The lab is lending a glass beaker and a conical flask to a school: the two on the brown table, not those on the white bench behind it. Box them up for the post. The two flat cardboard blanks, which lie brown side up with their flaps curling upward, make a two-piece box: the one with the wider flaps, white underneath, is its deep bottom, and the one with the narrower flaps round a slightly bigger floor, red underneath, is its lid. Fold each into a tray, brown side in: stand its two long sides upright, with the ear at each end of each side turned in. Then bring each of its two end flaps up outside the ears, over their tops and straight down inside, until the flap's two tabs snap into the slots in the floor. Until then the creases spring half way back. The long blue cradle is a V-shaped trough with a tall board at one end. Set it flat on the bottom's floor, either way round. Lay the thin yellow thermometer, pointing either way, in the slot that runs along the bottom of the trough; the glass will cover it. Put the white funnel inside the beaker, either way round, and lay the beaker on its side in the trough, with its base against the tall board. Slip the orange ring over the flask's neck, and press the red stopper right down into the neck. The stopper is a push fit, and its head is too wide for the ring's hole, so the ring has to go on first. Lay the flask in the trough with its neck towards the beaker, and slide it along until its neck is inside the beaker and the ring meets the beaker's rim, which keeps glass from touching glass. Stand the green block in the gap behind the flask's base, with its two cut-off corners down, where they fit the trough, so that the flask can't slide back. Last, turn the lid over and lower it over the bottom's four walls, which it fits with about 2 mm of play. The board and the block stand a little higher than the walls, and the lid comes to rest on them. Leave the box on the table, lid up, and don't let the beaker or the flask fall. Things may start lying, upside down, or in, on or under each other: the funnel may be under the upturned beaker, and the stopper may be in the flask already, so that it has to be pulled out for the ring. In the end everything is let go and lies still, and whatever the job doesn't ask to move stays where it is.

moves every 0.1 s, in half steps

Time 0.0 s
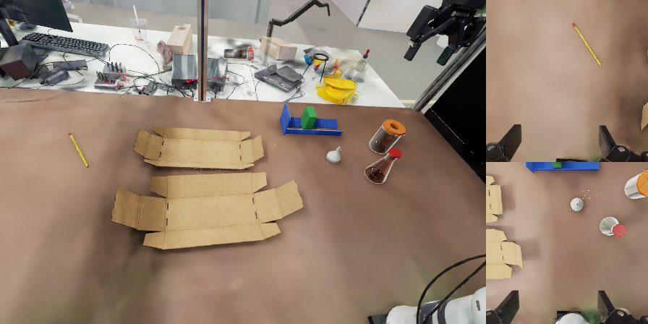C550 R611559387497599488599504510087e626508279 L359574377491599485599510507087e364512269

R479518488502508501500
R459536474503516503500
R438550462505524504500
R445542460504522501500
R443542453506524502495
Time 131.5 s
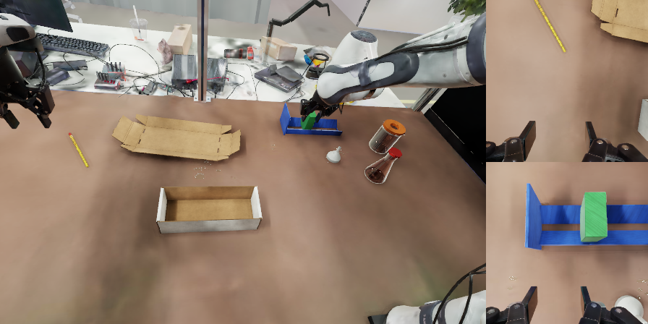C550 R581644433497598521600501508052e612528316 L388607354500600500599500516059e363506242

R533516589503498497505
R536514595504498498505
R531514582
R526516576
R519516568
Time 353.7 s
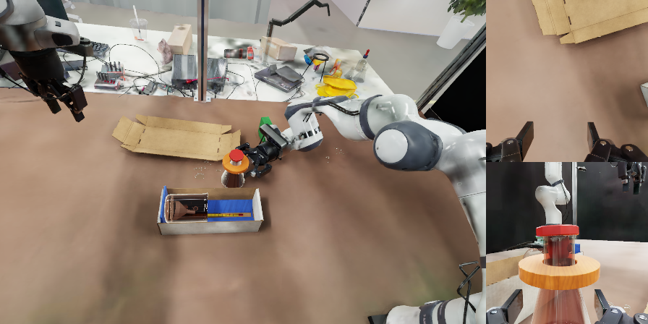C550 R510661377421500438438501579081e606581341 L399612371500600499595500468064e371509259

R488490493502508501500
R489488494502508501500
R491490495502508501500
R491490495500508503500
R494492492500506503500
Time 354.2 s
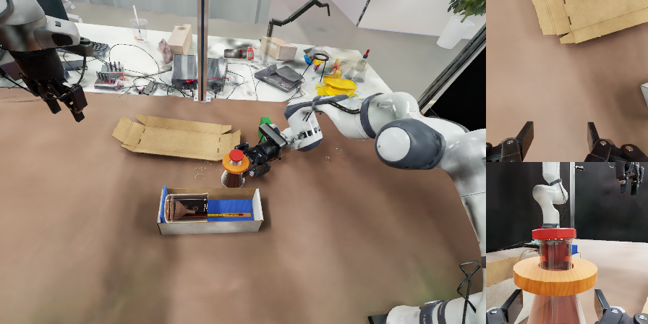C550 R508660377420501440440500580081e606579341 L399612371500600499595500468064e371509259

R498496490499504502460
R502500491497502500460
R505502494497502500460
R504502498497502500460
R503502503499500502460
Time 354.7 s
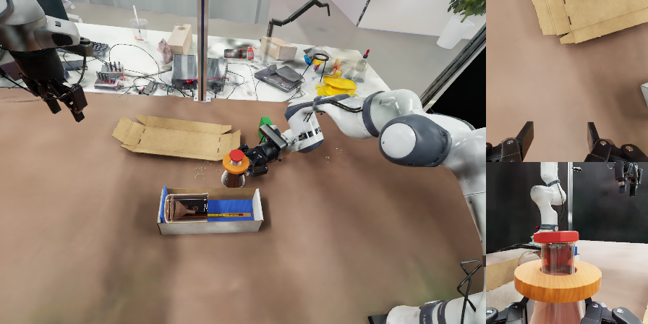C550 R508659376419500442442500581054e606577341 L399612371500600499595500468064e371509259

R502502501500500500460
R502502501500498500460
R502502501500498500460
hold
hold
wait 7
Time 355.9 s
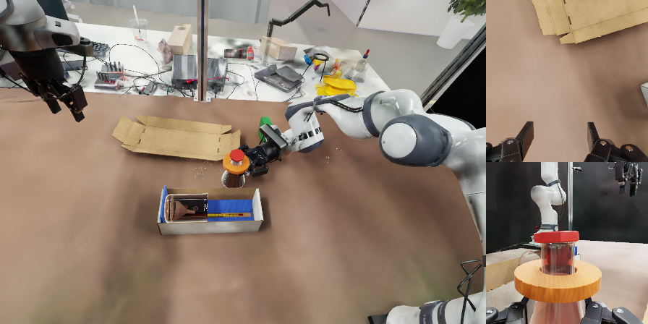C550 R508659376419500441441500581054e606577341 L399612371500600499595500468064e371509259

hold
hold
hold
hold
hold
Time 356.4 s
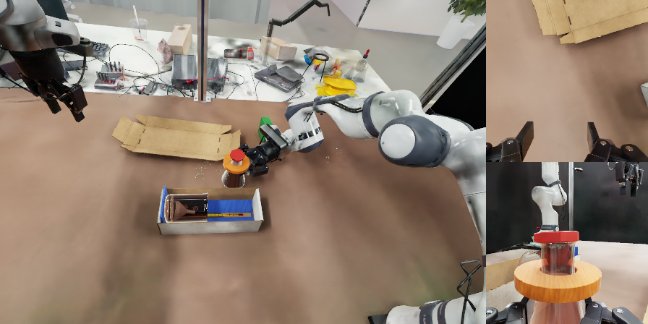C550 R508659376419500441441500581054e606577341 L399612371500600499595500468064e371509259

R498464499500502497490
R498428496501502496490
R499386486508504481490
R500352472512508466490
R504348449518510453490
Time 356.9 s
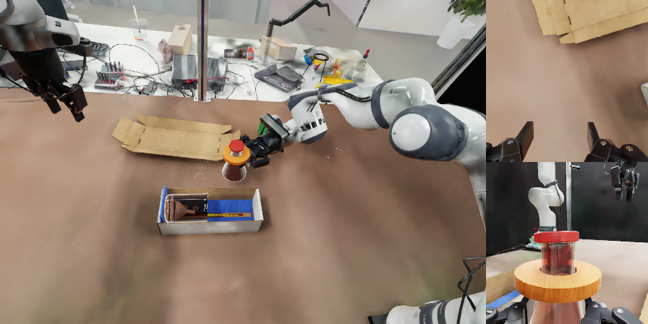C550 R507648378419506442442502581054e607567338 L399612371500600499595500468064e371509259

R510356422522512445490
R515400413523512441490
R520442416523512441490
R527476426523514441490
R531492437522516443490
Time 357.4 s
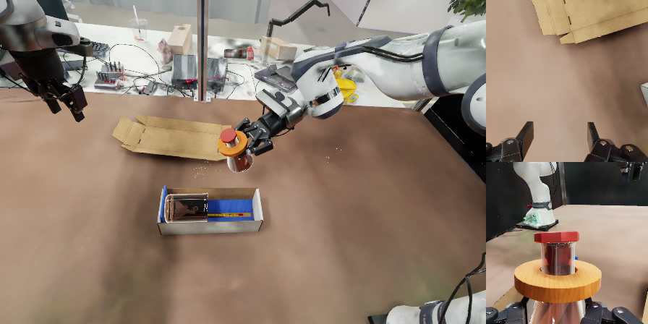C550 R505632371423539449447509585054e606536321 L399612371500600499595500468064e371509259

R532496446520516444490
R531492450522516445490
R530490452522516445490
R530488452523516447490
R530488452523514447490
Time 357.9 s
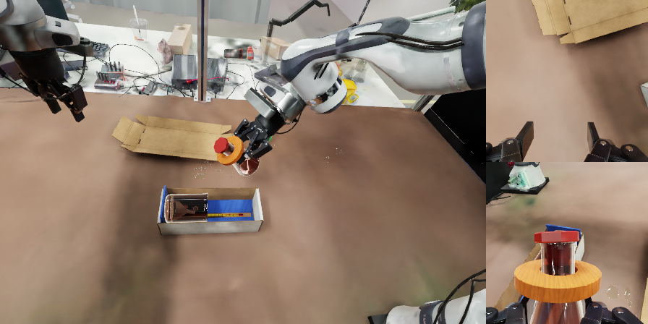C550 R506632365439568459457515589054e603524307 L399612371500600499595500468064e371509259

R531488453523514447490
R531488456524516449490
R532490459524516449490
R532490459524516452490
R530492460524514452490
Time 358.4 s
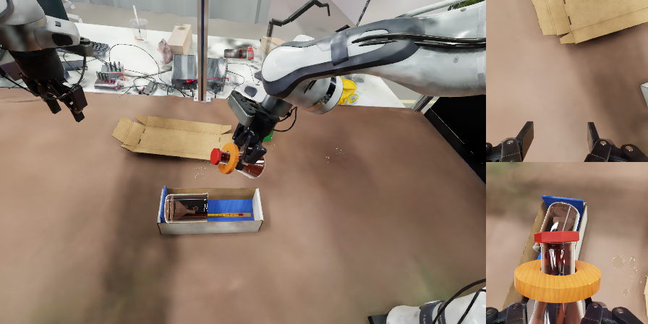C550 R508632360464589472467516593054e601519297 L399612371500600499595500468064e371509259

R529492462524514452490
R528492463524514452490
R525490466524514455490
R521490468524514455490
R520488470521514455490
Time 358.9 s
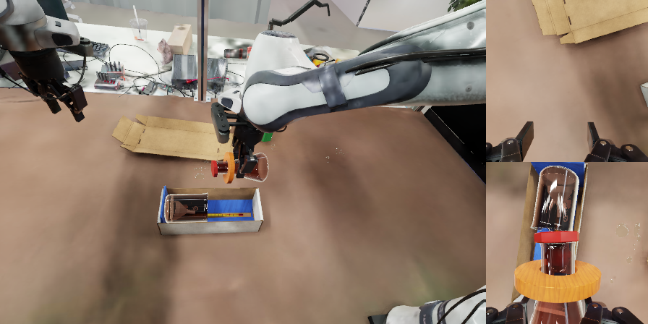C550 R510633355492599488478510597054e598518292 L399612371500600499595500468064e371509259

R519486471520512454490
R515488476518512453490
R511492478520512451490
R506510474515510460490
R503524471511508471490
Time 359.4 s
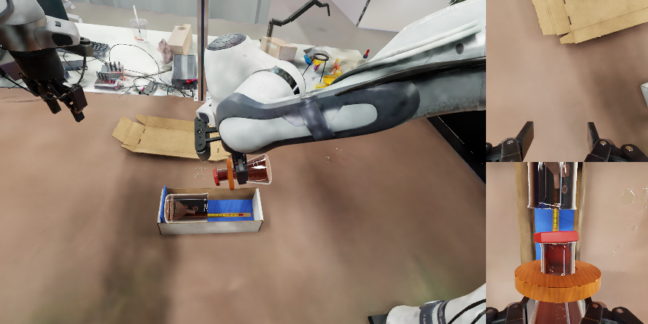C550 R512633350520598499487504599054e592520290 L399612371500600499595500468064e371509259

R503530471508506478490
R506526474506504484490
R508518478506502487490
R507510479503502490490
R507506479503500490490
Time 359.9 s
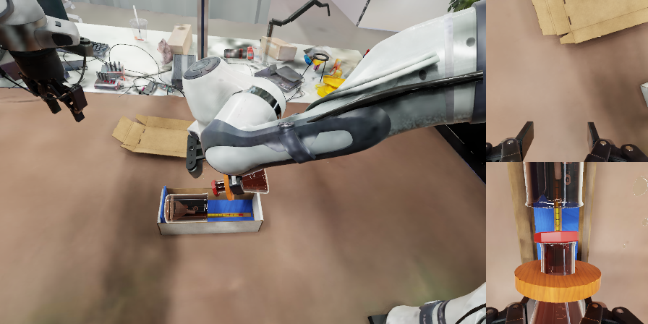C550 R512639346529596502490501599054e587523290 L399612371500600499595500468064e371509259

R507504479502500491490
R507504479504500493490
R505504478504500493490
R505500481502500494490
R506496484
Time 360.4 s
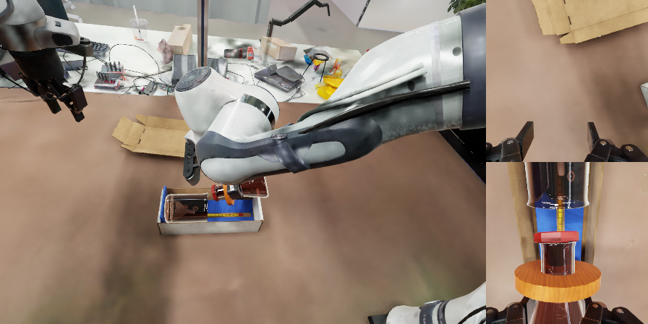C550 R512642344533594503490500600054e585524290 L399612371500600499595500468064e371509259

R506494489
R508490491
R508490491
R505490491
R503492490
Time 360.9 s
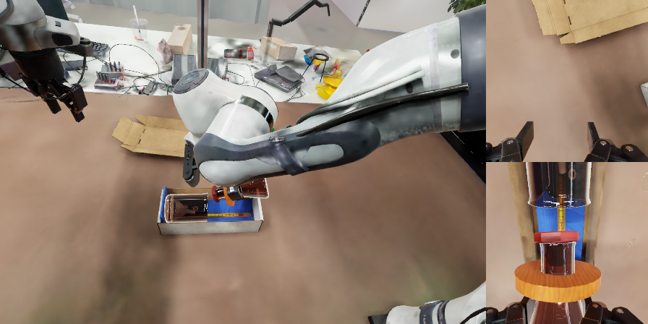C550 R513642344534594504490500599054e584524290 L399612371500600499595500468064e371509259

R504492493
R504494495
R505494497
R505496497
R505498497
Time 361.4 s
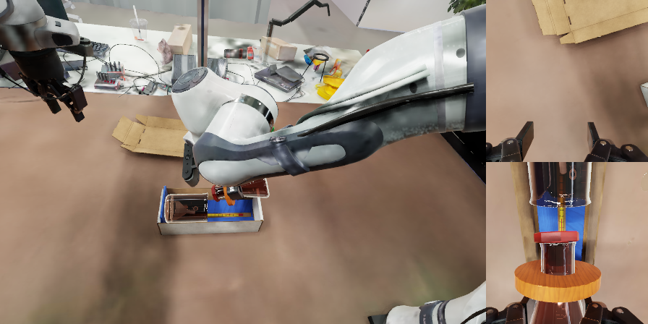C550 R513640343534594504490499599054e585524289 L399612371500600499595500468064e371509259

R504502495
R504504495
R504504495
R501504496
R500502497
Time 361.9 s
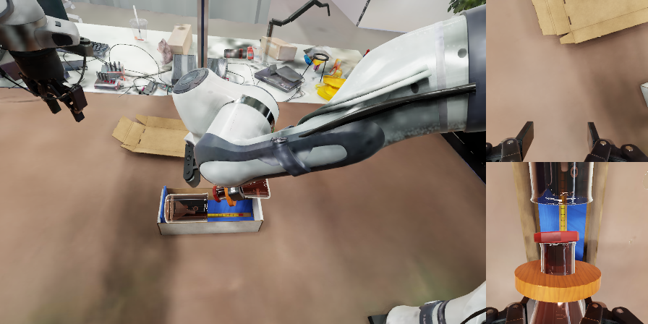C550 R513641343535594504490500599054e585524289 L399612371500600499595500468064e371509259

hold
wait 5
R499526502501500496490
R502548501500500490490
R502570504501500483490
R501588506504500480490
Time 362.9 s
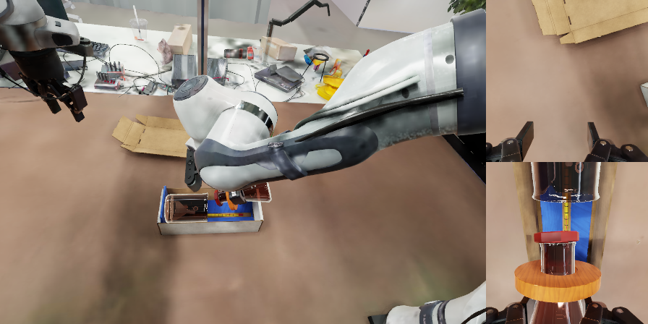C550 R515645342537593502490502599054e583525290 L399612371500600499595500468064e371509259

R492590509505500478490
R481584513507500479490
R462558515507500485490
R449536515508500491490
R449520515506500499490
